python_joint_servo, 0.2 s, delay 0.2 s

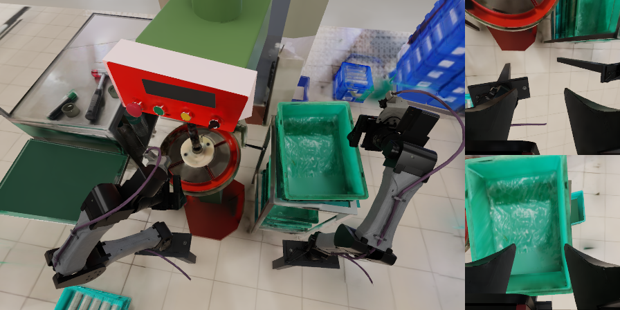R joints -20 82 118 -72 -16 -10, 313 -383 401, 83 -1 -55, -3 -100 -2, 73. L joints -47 50 87 -91 -12 -44, 97 221 296, 54 -28 -80, -8 -96 28, 69. Camera -126 21 976, 51 2 -86, 6 -100 1
right.servo_j([-0.356, 1.430, 2.063, -1.249, -0.282, -0.171])
right.gripper.move(0.073)
left.servo_j([-0.823, 0.871, 1.517, -1.595, -0.202, -0.760])
left.gripper.move(0.069)

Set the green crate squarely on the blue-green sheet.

right.servo_j([-0.359, 1.441, 2.073, -1.255, -0.167, -0.215])
right.gripper.move(0.074)
left.gripper.move(0.070)
